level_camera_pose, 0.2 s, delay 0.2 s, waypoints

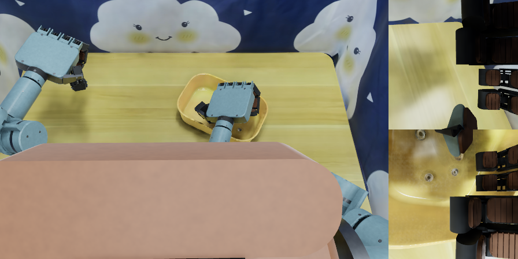R 124 813 468, 32 95 -4, -61 18 -77, 20, tips -72 -79 103, -72 -107 109, -50 -119 108, -14 -82 62, 5 -92 53. L -290 679 497, -16 99 2, -10 -4 99, 18, tips -72 83 100, -69 108 104, -47 120 105, -12 82 60, 8 91 52. Camera 846, 1 90 44, 100 -1 0
R531703367532595496439518423020t500500500i500500500m500500500r500500500l500500500 L427670374484599502490496599018t500500500i500500500m500500500r500500500l500500500

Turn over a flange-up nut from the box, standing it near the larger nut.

R531704367533594497439519423022 L428670374484599502490496599019t501500500r500500501l500500501
